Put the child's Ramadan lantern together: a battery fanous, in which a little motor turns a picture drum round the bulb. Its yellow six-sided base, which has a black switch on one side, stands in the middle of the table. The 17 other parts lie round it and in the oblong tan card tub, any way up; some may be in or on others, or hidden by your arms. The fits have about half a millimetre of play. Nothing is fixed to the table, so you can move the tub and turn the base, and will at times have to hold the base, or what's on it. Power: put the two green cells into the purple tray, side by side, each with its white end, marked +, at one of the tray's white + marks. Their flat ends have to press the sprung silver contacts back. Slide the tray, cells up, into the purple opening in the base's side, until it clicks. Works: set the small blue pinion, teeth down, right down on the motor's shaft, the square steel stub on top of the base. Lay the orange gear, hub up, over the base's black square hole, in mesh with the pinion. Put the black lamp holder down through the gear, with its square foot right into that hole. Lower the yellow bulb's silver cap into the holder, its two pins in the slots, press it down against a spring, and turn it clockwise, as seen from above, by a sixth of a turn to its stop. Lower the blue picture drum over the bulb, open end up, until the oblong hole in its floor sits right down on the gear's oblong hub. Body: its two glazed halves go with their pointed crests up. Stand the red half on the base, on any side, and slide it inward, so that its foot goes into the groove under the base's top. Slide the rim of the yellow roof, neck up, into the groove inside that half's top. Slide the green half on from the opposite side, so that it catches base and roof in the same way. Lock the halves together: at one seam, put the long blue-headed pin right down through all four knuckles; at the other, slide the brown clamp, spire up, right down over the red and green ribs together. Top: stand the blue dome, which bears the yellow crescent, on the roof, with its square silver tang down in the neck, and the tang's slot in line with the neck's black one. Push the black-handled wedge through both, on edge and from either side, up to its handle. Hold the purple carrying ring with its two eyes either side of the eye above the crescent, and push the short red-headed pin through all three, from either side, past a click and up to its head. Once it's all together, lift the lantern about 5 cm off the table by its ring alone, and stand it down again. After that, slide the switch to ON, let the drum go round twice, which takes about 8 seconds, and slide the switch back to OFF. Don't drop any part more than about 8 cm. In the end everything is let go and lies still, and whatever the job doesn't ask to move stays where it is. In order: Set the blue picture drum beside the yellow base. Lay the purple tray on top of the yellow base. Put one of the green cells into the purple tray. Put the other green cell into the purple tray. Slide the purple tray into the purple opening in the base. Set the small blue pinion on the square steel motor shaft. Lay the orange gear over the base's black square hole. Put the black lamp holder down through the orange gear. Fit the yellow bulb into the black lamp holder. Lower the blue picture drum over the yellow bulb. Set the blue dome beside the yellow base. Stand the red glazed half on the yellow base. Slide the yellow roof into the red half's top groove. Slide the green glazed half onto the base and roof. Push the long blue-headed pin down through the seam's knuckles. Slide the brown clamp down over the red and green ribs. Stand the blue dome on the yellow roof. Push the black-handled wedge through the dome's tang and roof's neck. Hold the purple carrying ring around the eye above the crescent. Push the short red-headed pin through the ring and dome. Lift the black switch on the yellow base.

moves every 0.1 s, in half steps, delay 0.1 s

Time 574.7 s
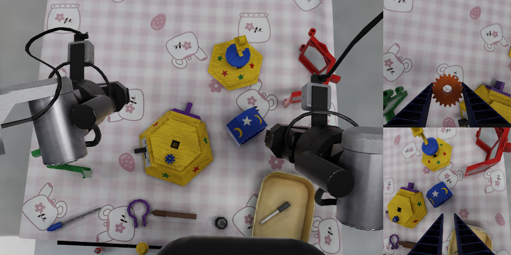C577 R541704295481588544597524495021e613616249 L458718320511589545599485506051e397628263

R495502491501492508500 L520458489498504488490
R494502487502488512500 L523468483497504483490
R484500485504478523500 L536462467494506473490
R489504478504478525507 L536472465493506467490
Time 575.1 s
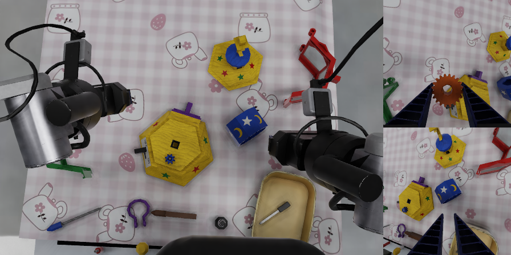C577 R538704292466584543594534508021e617615242 L463708315524588542596472503051e392623258

R487502480504478525507 L539492462492506464490
R487502480504478525507 L534500463490504464490
R486502484506480525500 L535498461490504462490
R487504482508482526506 L530500464492502462490
